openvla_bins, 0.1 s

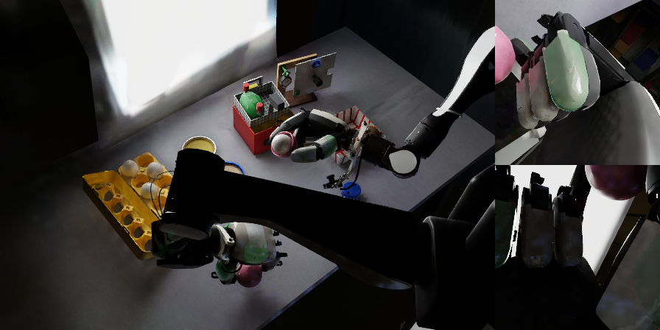R 80 -38 980, -77 -3 -63, 51 56 -65, 52, tips 35 109 80, 40 32 86, 23 72 13, 39 70 2, 56 70 -11. L 2 220 994, 11 85 52, 94 -26 21, 52, tips 22 -112 78, 21 -33 82, 15 -74 14, 32 -74 2, 48 -75 -9. Camera 959, 0 -63 -78

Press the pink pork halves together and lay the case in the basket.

128 128 128 128 128 128 14 128 128 128 128 128 128 128 128 128 128 128 128 128 128 128 128 128 128 128 128 128 12 128 128 128 128 128 128 128 128 128 128 128 128 128 128 128
